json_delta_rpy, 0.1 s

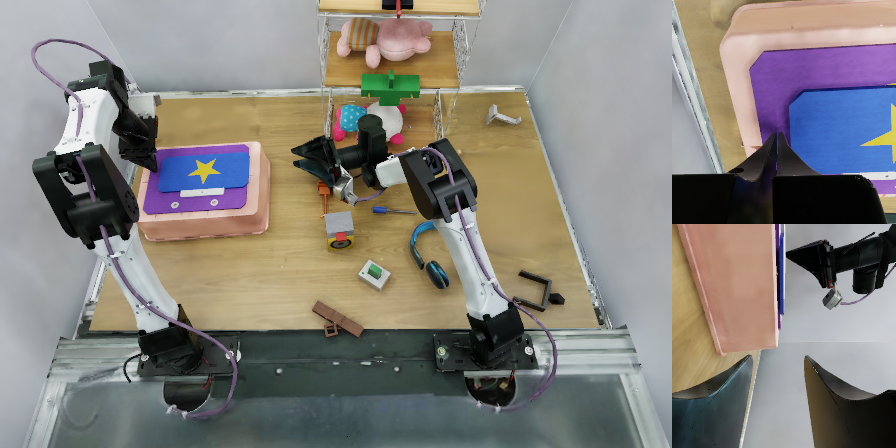R 447 84 93, -26 96 -1, 1 1 100, 44. L 423 425 115, 27 1 -96, 2 -100 -1, 0. Camera -167 -19 861, 49 2 -87, -1 -100 -2

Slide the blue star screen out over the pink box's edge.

{"right": {"grip": 0.53}, "left": {"position": {"x": -0.1, "y": 0.1, "z": -2.6}}}
